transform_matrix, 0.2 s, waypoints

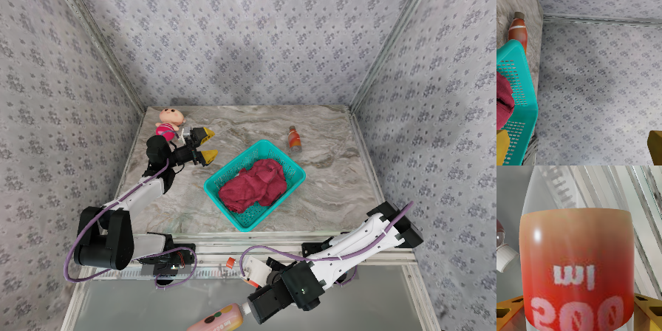R -90 -49 120, 13 27 -95, 91 -42 0, 59. L 333 121 248, 46 -89 -5, 7 -2 100, 93. Camera -113 -3 855, 50 0 -86, 0 -100 -1
right matrix: 0.404 0.906 0.127 -0.090 0.864 -0.423 0.274 -0.049 0.302 -0.001 -0.953 0.120; gripper: 0.059
left matrix: 0.887 0.069 0.457 0.333 0.459 -0.018 -0.888 0.121 -0.053 0.997 -0.048 0.248; gripper: 0.093

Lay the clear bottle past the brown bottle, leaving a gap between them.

right matrix: 0.402 0.907 0.130 -0.089 0.863 -0.422 0.276 -0.049 0.305 0.002 -0.952 0.126; gripper: 0.017
left matrix: 0.887 0.070 0.457 0.333 0.459 -0.018 -0.888 0.121 -0.054 0.997 -0.048 0.248
